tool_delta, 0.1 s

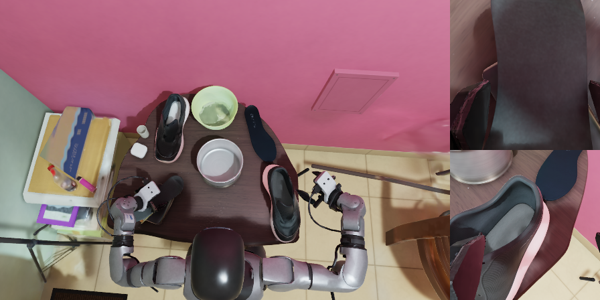R 272 963 219, -58 60 55, 70 1 72, 79. L -248 1085 196, 52 77 38, 60 -1 -80, 72. Camera 1140, 0 94 33, 100 0 0

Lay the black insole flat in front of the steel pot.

R500500500500500500500 L508515506492500509475
